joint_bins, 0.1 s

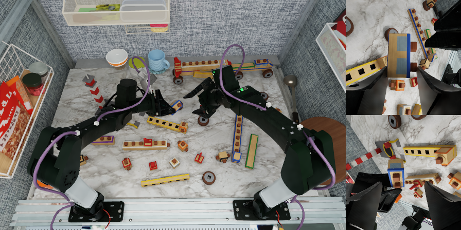R joints 25 92 74 -29 -13 75, 364 -60 184, 51 48 -71, -49 -51 -70, 69. L joints -23 95 56 11 39 -29, 354 29 160, 40 -85 -35, -51 -52 68, 43. Camera -117 3 859, 54 1 -84, -1 -100 -2

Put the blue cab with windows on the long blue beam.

128 128 128 128 128 128 209 128 128 128 129 127 127 0
